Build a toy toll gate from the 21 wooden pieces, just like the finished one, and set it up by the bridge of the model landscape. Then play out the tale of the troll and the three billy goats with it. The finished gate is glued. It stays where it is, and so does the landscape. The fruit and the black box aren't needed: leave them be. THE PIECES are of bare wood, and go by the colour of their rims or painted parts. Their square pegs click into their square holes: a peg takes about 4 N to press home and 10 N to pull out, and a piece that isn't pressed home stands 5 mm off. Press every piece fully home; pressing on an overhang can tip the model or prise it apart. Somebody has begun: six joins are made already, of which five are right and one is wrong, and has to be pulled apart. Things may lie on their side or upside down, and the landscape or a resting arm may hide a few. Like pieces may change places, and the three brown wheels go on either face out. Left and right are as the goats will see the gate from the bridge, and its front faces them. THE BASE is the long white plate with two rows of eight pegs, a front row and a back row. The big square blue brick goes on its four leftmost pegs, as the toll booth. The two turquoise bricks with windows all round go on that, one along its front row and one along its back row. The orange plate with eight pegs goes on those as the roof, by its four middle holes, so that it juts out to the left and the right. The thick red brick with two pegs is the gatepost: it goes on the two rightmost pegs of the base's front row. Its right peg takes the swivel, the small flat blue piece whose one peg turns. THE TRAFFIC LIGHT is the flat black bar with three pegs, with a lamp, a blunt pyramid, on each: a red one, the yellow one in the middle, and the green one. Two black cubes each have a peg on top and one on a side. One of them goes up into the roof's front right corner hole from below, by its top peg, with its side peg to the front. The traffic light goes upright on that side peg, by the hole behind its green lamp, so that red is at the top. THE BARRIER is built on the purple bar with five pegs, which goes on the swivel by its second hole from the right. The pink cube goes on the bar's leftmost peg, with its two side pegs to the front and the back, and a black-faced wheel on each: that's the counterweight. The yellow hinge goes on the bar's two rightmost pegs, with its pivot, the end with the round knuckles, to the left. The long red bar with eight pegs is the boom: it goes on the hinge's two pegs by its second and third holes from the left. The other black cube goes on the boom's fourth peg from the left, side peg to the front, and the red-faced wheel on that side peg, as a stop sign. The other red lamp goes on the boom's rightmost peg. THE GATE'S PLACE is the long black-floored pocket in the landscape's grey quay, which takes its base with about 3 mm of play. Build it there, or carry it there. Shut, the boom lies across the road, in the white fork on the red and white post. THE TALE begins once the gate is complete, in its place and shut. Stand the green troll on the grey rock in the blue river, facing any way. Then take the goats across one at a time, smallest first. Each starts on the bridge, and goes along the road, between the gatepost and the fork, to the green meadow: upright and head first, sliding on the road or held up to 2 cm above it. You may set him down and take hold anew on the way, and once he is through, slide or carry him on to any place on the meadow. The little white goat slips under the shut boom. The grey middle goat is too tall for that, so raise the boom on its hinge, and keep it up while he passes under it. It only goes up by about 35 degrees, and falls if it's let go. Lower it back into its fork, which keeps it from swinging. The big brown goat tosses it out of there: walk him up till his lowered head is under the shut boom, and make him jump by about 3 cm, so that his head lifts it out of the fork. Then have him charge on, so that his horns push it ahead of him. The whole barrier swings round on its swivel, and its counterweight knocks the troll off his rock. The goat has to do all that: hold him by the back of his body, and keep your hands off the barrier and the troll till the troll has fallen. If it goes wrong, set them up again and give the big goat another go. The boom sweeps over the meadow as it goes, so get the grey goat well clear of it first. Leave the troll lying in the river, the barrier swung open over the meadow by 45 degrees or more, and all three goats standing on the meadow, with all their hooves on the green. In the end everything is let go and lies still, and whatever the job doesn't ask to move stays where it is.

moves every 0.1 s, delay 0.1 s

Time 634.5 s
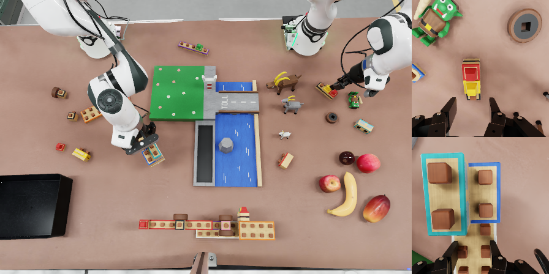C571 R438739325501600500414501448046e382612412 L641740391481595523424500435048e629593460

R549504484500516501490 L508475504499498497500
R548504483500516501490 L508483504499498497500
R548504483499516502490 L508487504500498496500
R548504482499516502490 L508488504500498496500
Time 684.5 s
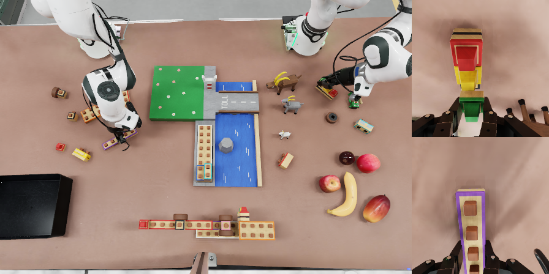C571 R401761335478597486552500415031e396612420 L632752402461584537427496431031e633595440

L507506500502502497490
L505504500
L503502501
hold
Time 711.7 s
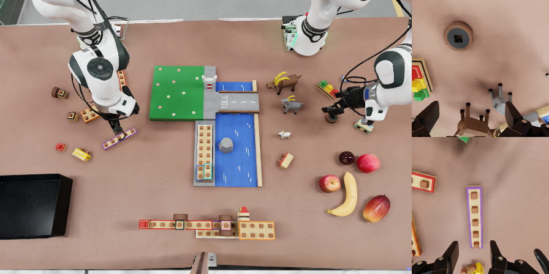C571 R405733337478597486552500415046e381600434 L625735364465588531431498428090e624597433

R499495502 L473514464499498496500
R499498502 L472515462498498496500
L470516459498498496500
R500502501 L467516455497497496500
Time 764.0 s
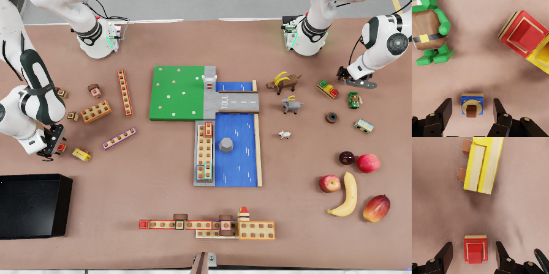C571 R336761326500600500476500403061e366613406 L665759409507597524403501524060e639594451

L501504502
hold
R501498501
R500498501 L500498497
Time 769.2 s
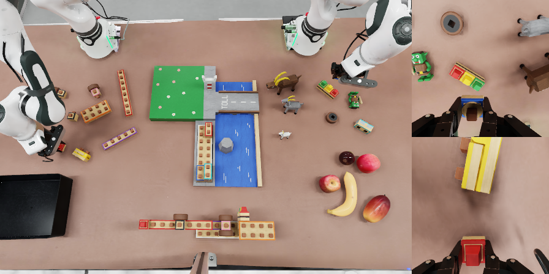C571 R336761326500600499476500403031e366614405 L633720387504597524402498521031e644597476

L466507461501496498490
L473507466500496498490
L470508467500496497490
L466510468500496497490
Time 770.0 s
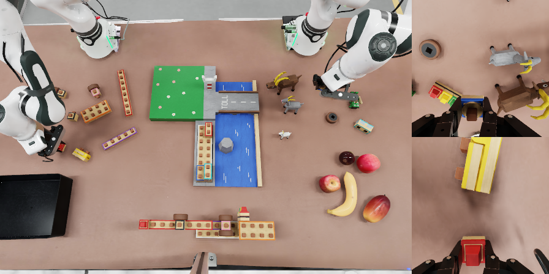C571 R336761326500600499476500403031e366614405 L612719373503597525402498518031e635593459

L458511471500495498490
L466511474500496498490
L464512475500496497490
L461513476500495498490
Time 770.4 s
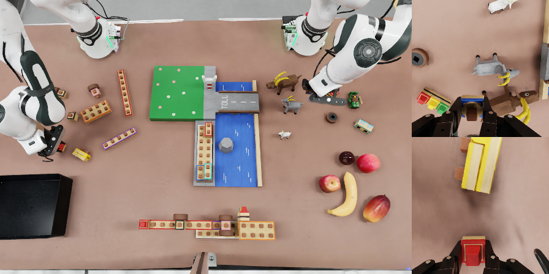C571 R336761326500600499476500403031e366614405 L602719369503597525402498517031e631593453

L456512476500495498490
L464513479500496498490
L462513480500496498490
L460513480500495498490
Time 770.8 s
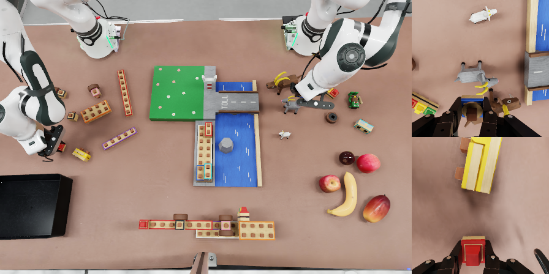C571 R336761326500600499476500403031e366614405 L591719366502597525401499516031e626594448

L455513480500495498490
L463513482500496498490
L461514482501496498490
L459515482501495498490
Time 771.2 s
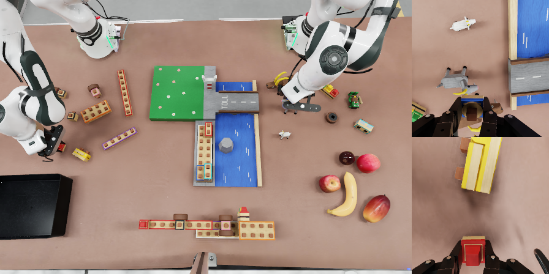C571 R336761326500600499476500403031e366614405 L579719364502597524401499514031e621594444

L454514482501495498490
L463514484501496498490
L461515484501496498490
L459515484501495498490
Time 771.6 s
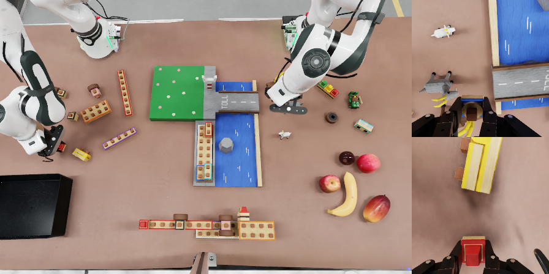C571 R336761326500600499476500403031e366614405 L567719361502597524401498513031e615596440

L454515483501495498490
L462515485501496498490
L460516484502496498490
L458517484502495498490
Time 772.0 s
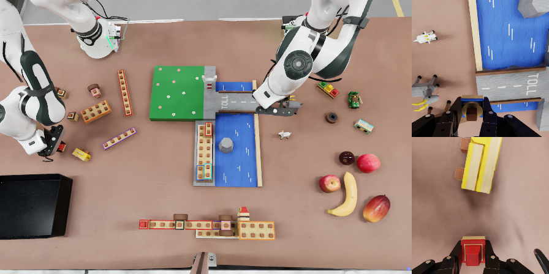C571 R336761326500600499476500403031e366614405 L556718359501597523401498511031e610598436

L454517482502495498490
L462517484501496498490
L460518484501496498490
L458519484501496498490
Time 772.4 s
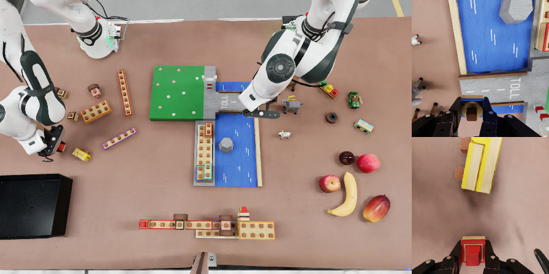C571 R336761326500600499476500403031e366614405 L544718357501597524400498510031e604600432

L453519483501495498490
L461519484501496498490
L459520483502496498490
L457521483502495498490
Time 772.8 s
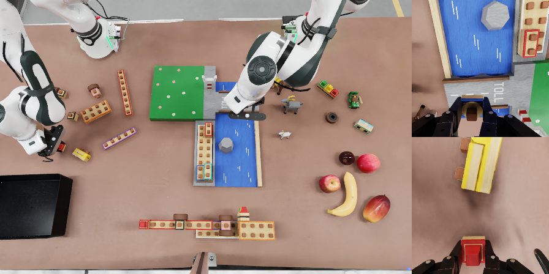C571 R336761326500600499476500403031e366614405 L533718355501597524400499509031e598604429

L452521481502495498490
L460522483501496498490
L458524482501496498490
L457526482501496498490
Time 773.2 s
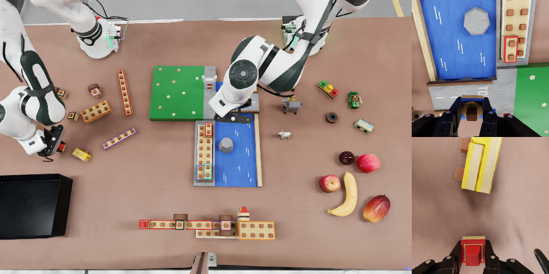C571 R336761326500600499476500403031e366614405 L521717352501597524400499507031e591609424

L452527481501495498490
L461526483501496499490
L465536482501496499490
L472544483502496499490e468541479
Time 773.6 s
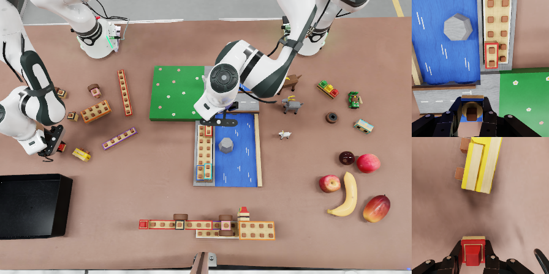C571 R336761326500600499476500403031e366614405 L508719350500597523400499506031e584616420

L476547483502496498490e470541480
L481546484501496498490
L487544486500497498490
L492540489500497498490
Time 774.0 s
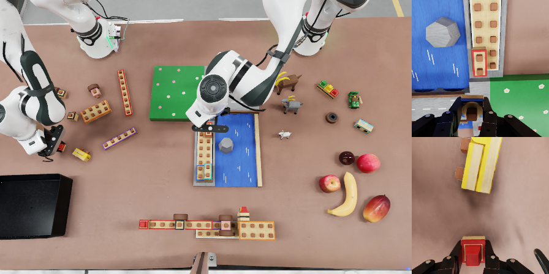C571 R336761326500600499476500403031e366614405 L503725348500597525400499505031e580622417

L496537490500496498490
L497535490500496499490
L498534490500496499490
L498534490499496499490
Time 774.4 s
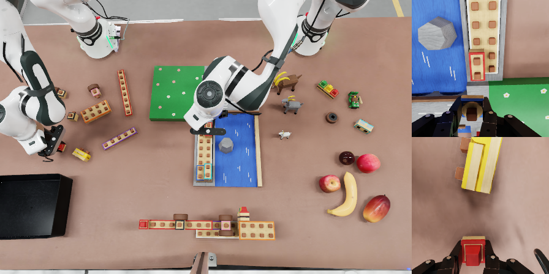C571 R336761326500600499476500403031e366614405 L502729348501597526400499505031e578625416

L498535490499497499490
L498536490499497499490
L498533490499497499490
L497530490499497500490
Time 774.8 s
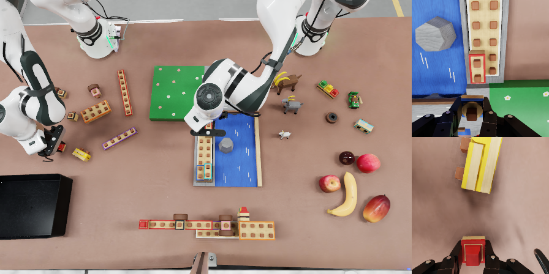C571 R336761326500600500476500403031e366614405 L502732348501597526400500505031e577626415

L497527490499497500490
L497526490499497500490
L498526491499497500490
L498526491499497500490
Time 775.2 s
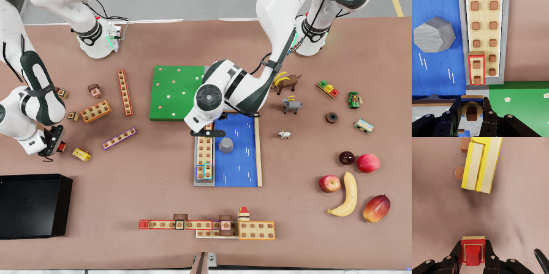C571 R336761326500600500476500403031e366614405 L502733347501597526400500504031e577626415

L499524492
L500518495
L499509497
hold
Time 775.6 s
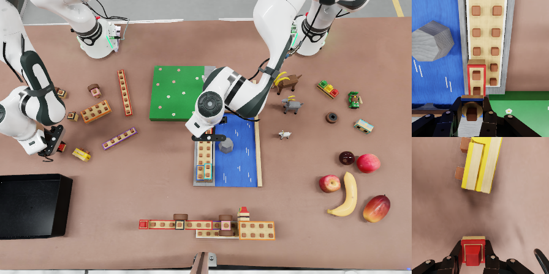C571 R336761326500600500476500403031e366614405 L502740345500597525400500502031e575629413

L499495500
L500494501
L502496502
L503497503
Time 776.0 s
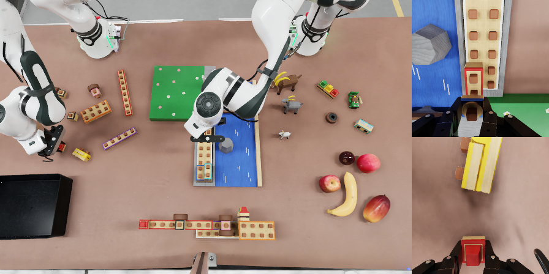C571 R336761326500600500476500403031e366614405 L501740344500597524400499502031e574630413

L504498503
L504498503
L504498504
L503498504
L503498503
L503499503
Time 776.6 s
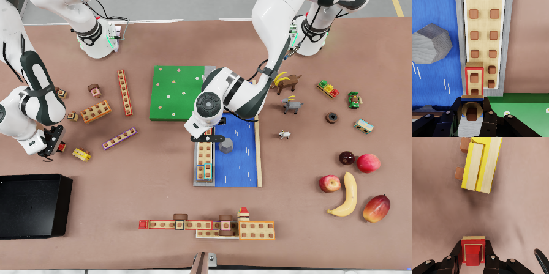C571 R336761326500600500476500403031e366614405 L501739345500597525400500502031e574630413

L502500502
L502500501
hold
hold
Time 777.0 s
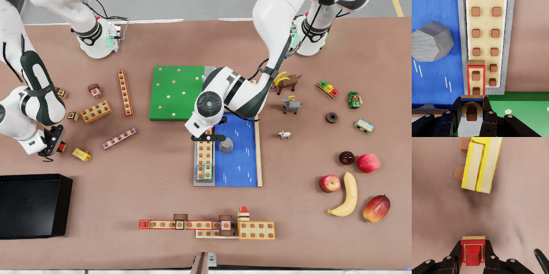C571 R336761326500600500476500403031e366614405 L502739345500597525400500502031e575629413

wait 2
L497505500
L496508501500500499490
L496510501
L495512501
L495514500
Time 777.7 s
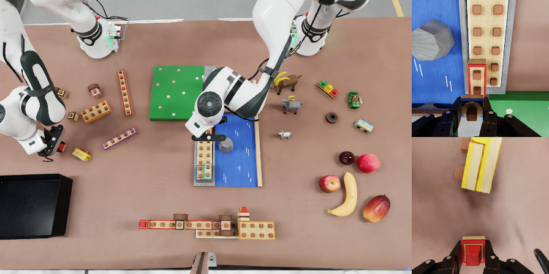C571 R336761326500600500476500403031e366614405 L502739346501597526400500502031e575629414

L495515499
L494516497
L494516496
L493514496
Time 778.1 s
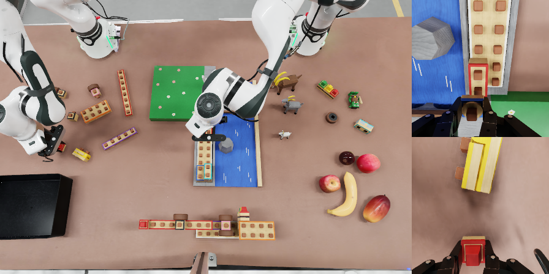C571 R336761326500600500476500403031e366614405 L502741347502596527400501502031e574630413

L493511496
L492509496
L492508496
L493507497
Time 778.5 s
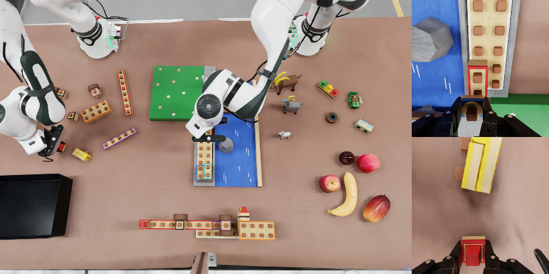C571 R336761326500600500476500403031e366614405 L502743347502596526400501502031e574631413

L495505497
L496502497
L497500497
L498499497
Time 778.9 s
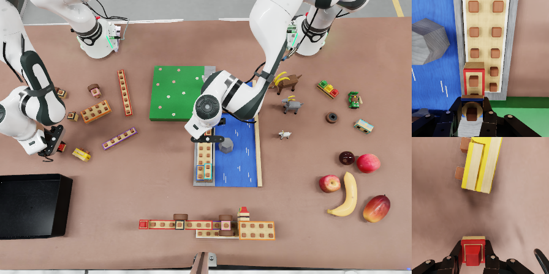C571 R336761326500600500476500403031e366614405 L501745346501597525400501502031e573632413

hold
hold
L502499501
L503499501
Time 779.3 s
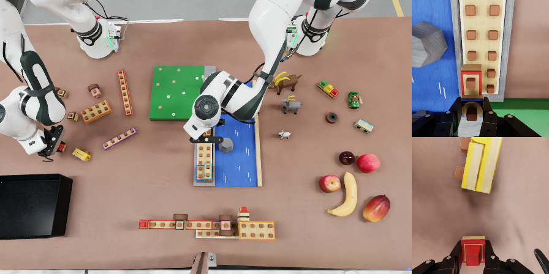C571 R336761326500600500476500403031e366614405 L500745345501597525400500502031e573633413

L503499501
L503499501
L503499501
L502499501
L502499500
hold
